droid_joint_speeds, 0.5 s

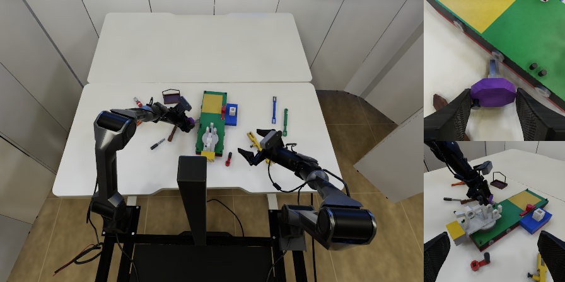R joints -3 66 -17 -79 -46 49, 247 -158 201, 61 70 -37, 76 -65 1, 99. L joints -19 121 -70 -61 22 88, 431 91 36, 36 -48 -80, -79 -61 1, 48. Camera -198 -17 968, 50 0 -87, 3 -100 2

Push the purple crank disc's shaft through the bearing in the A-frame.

[0.00, 0.00, 0.00, 0.00, 0.00, 0.00, 0.00, -0.01, 0.00, -0.01, 0.03, 0.00, -0.03, 0.63]
